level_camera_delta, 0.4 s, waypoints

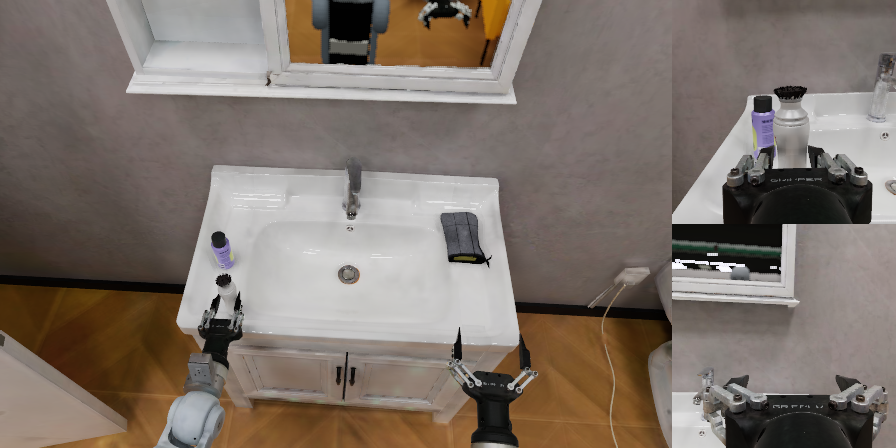R 270 810 339, 12 -5 99, 99 -4 -12, 101. L -246 1016 513, 6 18 98, 100 1 -6, 41. Camera 1051, 0 82 57, 100 0 0

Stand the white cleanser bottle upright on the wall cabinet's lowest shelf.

L495350508502500500459
